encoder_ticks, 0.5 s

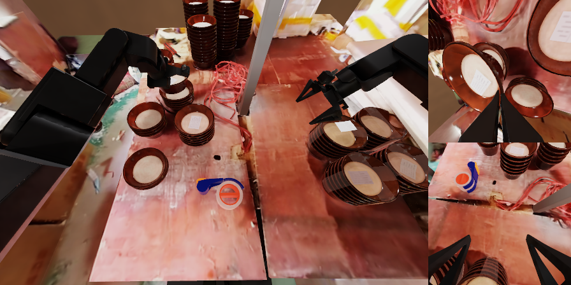R joints -59 48 56 -63 -31 89 15, 556 -284 229, -9 60 -79, 99 14 0, 99. L joints 54 -26 -38 68 18 -67 -68, 691 212 225, 41 -1 -91, -91 -1 -41, 2. Torso joints 20. Base. Camera 217 28 599, 50 0 -87, 0 -100 0
1372,2596,2689,1337,1699,3064,2221,99,2667,1754,1611,2820,2252,1284,1273,2,20,0,0,2048

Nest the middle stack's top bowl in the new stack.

1372,2596,2689,1337,1699,3064,2221,99,2478,1562,1623,3170,2422,1426,1148,0,20,0,0,2049
